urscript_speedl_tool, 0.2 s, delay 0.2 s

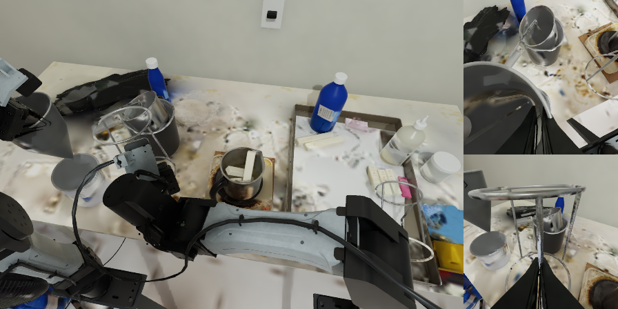R -189 454 312, -40 27 87, 90 -3 43, 4. L -417 408 392, 31 79 53, 84 4 -54, 9. Camera 741, 0 80 60, 100 0 0

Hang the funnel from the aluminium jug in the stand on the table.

speedl(in_tool([-0.137, 0.000, 0.049, -0.18, 0.09, -0.01]), a=5) # right
rq_move(255) # right
speedl(in_tool([0.002, -0.001, 0.002, 0.00, 0.00, 0.00]), a=5) # left
rq_move(255) # left
